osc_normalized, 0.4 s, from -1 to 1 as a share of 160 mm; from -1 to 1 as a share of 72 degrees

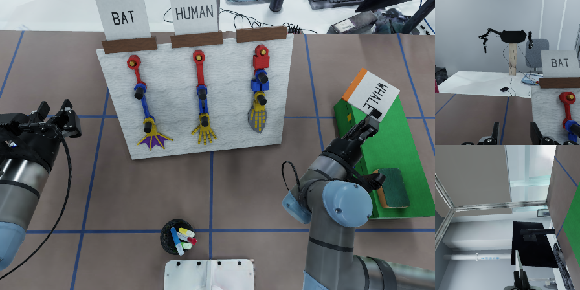R 469 -416 267, 72 -69 8, 10 -2 -100, 5. L 462 326 331, 92 10 -37, 11 -99 0, 44. Camera 199 -14 797, 34 -2 -94, -1 -100 2

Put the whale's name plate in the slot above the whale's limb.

[0.362, 0.238, 0.450, -0.110, -0.092, 0.413, 0.99, 0.000, 0.000, 0.000, 0.000, 0.000, 0.000, 0.00]
